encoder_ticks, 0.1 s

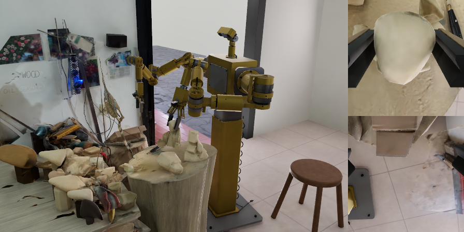R joints -47 40 86 -100 58 134 28, 437 -459 86, 3 1 -100, 2 -100 -1, 91. L joints -1 98 -18 -91 -75 123 -126, 387 137 180, 34 12 -93, 32 -95 -1, 54. Camera 939 1677 841, -32 -88 -34, -94 34 0
1509,2507,3024,908,2702,3576,2366,91,2036,3167,1839,1012,1200,3451,614,54

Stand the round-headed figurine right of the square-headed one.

1509,2507,3024,908,2702,3576,2366,91,2068,3226,1840,938,1168,3489,472,12
